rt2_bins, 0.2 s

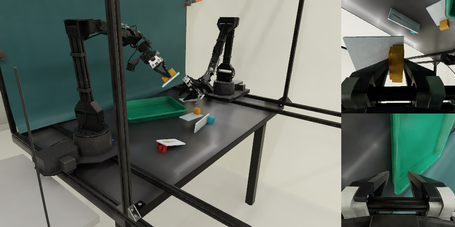R 86 -173 67, 45 59 -67, 29 62 73, 36. L -18 79 247, -58 -30 -76, 63 -75 -19, 22. Camera -745 899 493, 61 -71 -36, -76 -65 0

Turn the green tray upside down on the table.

0 130 128 128 128 127 127 111 123 131 132 129 135 133 255
